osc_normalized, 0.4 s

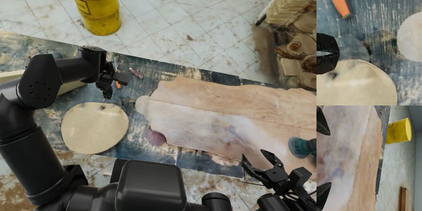R 268 -449 192, 77 30 -56, 36 -93 -1, 95. L 452 278 50, -19 -2 -98, -98 8 19, 0. Camera 141 25 869, 36 -4 -93, 15 -98 10

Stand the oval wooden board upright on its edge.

[0.000, 0.000, 0.000, 0.000, 0.000, 0.000, -1.00, -0.002, -0.009, -0.013, 0.000, 0.000, 0.000, 1.00]
